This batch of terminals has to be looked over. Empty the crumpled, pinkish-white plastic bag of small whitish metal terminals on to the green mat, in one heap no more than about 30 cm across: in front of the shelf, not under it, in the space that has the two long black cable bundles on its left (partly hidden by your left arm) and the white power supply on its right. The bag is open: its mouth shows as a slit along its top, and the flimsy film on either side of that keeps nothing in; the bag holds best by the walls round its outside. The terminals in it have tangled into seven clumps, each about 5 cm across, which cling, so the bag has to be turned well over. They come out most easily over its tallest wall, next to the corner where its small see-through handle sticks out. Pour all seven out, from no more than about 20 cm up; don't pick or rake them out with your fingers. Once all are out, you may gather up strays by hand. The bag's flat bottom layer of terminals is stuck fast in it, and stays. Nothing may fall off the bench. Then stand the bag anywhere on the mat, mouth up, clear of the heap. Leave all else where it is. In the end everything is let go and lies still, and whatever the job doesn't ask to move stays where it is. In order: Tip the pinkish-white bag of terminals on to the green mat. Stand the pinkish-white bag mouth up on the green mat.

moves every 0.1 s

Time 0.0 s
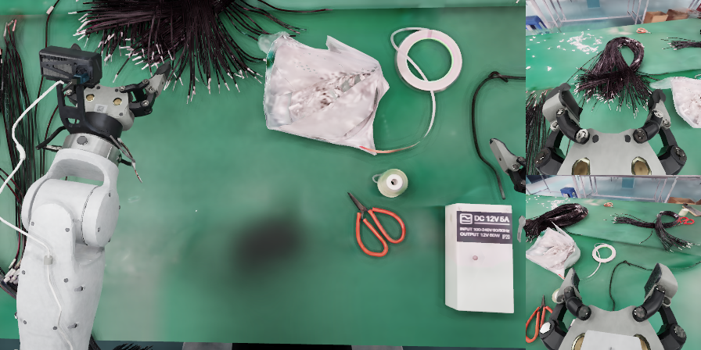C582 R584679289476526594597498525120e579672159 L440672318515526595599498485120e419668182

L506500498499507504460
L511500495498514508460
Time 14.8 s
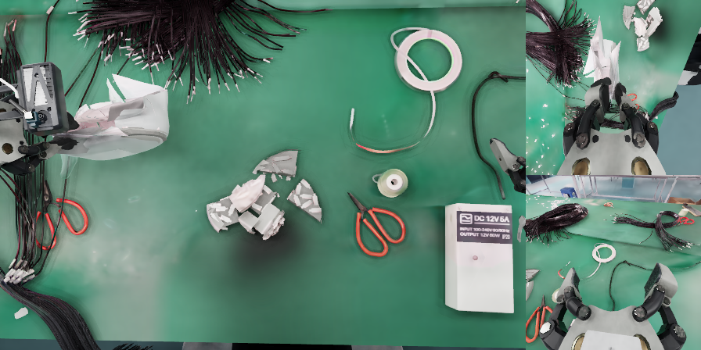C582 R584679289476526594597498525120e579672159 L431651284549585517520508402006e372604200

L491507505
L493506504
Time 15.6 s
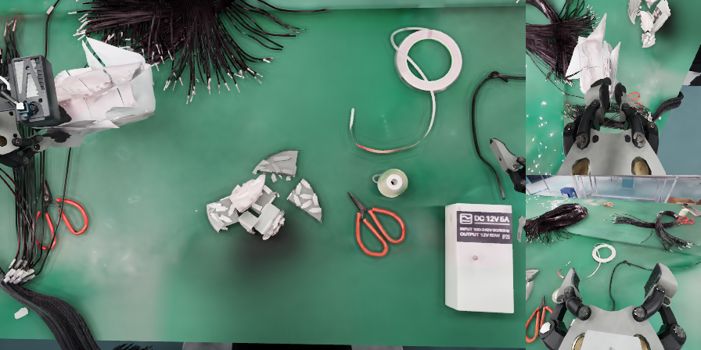C582 R584679289476526594597498525120e579672159 L427654286549585518522508403006e372600200

L497500500
L497500500e500504499
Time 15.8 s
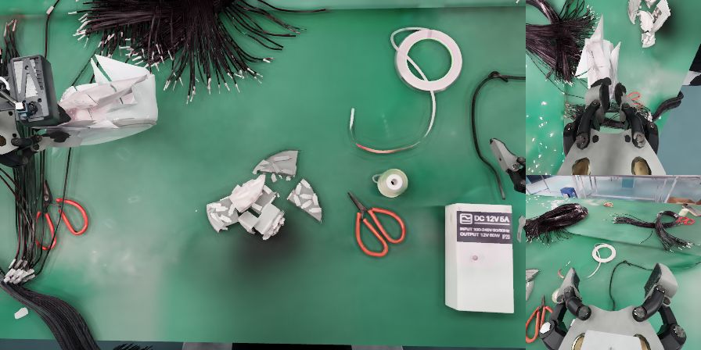C582 R584679289476526594597498525120e579672159 L427654286549585518521508403006e372598200

L497501500e499507499
L497501500e499508499
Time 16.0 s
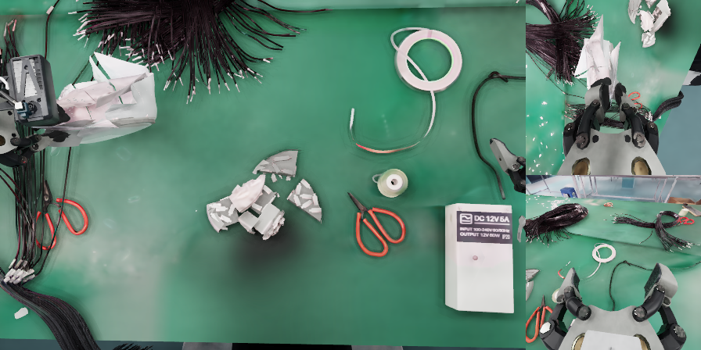C582 R584679289476526594597498525120e579672159 L427654286549585518521508403006e372598200

L498501500e499508499
Le499508499
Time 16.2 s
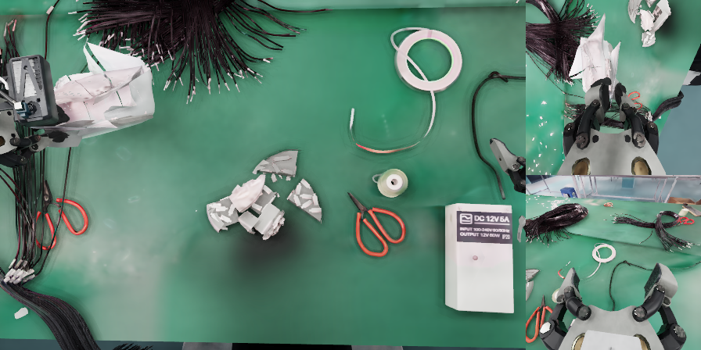C582 R584679289476526594597498525120e579672159 L426654286549586518522508403006e372598200

Le500508499
Le500508499
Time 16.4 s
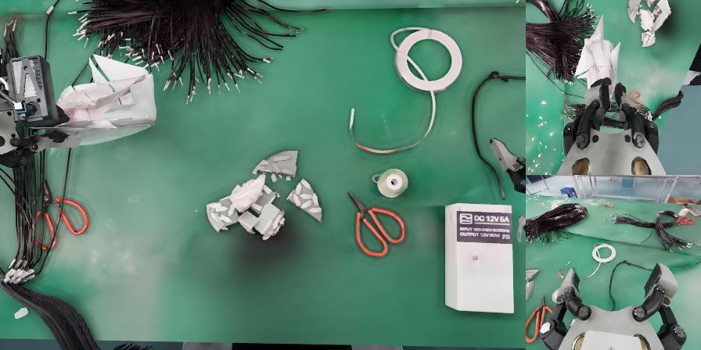C582 R584679289476526594597498525120e579672159 L426654286549586518522508403006e372598200

Le500508499
Le500508499
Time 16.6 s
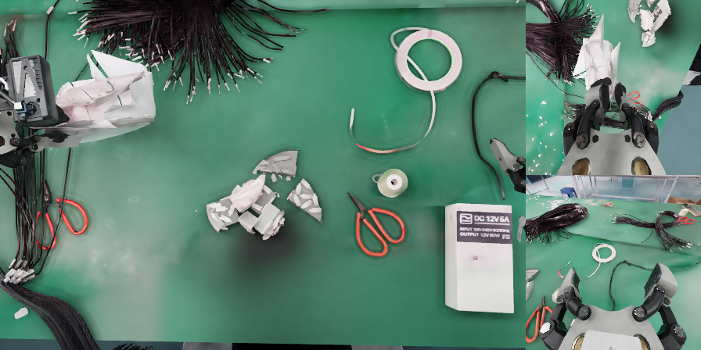C582 R584679289476526594597498525120e579672159 L426654286549586518522508403006e372598200

Le500509499
Le500509499
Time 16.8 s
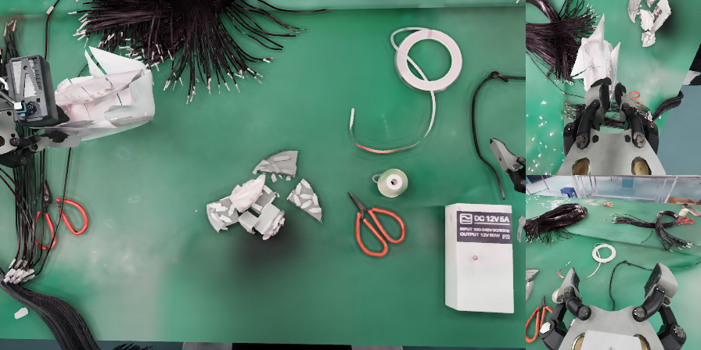C582 R584679289476526594597498525120e579672159 L426654286549586518522508403006e372598200

Le500509499
Le500509499
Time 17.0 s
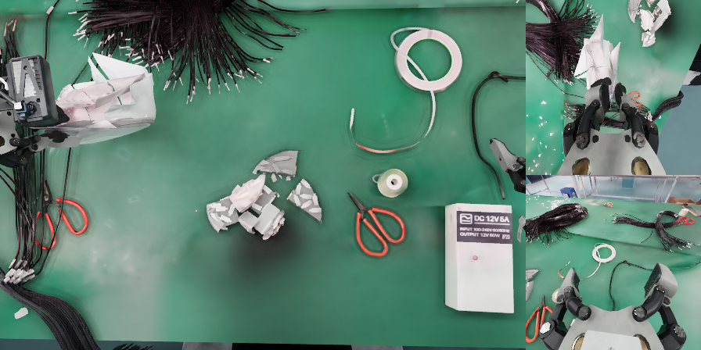C582 R584679289476526594597498525120e579672159 L426654286549586518522508403006e372598200

Le500509499
Le500509499
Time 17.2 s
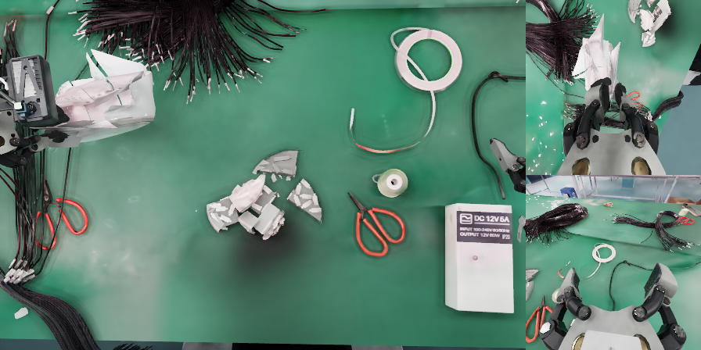C582 R584679289476526594597498525120e579672159 L426654286549586518522508403006e372598200

Le500509499
Le500509499
